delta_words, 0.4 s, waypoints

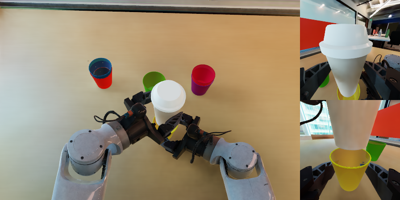R 40 769 334, -83 21 52, 53 0 85, 66. L 52 628 337, 77 21 60, 62 0 -79, 72. Camera 813, 0 87 49, 100 0 0

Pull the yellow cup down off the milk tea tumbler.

R left 1 away 1 tipaway 0 close 36 L right 0 tipaway 0 close 41
